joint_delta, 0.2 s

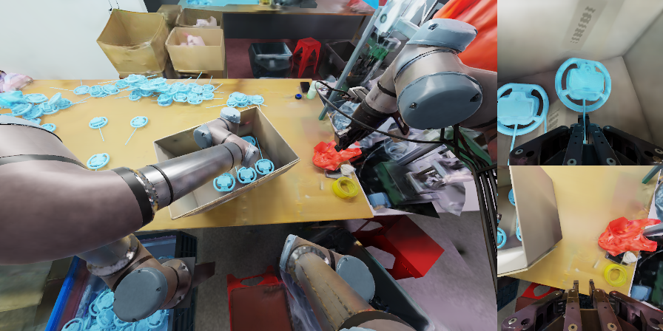R joints 65 -108 102 -84 -90 142, 380 -330 353, 0 0 -100, 24 -97 0, 20. L joints 51 -71 104 -106 -89 -47, 467 111 75, -20 19 -96, -13 97 22, 4. Camera 75 18 755, 51 -5 -86, -5 -100 3

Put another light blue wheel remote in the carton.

R500500500500500500499 L503512499489500502496
